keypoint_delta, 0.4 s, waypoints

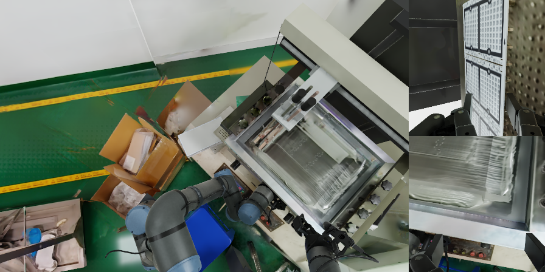R 369 900 -100, 27 86 42, 82 3 -58, 88. L 355 1108 113, 64 45 62, -32 90 -31, 40. Camera 1338, 0 97 23, 100 0 0

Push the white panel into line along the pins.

L487495487505493503503482502
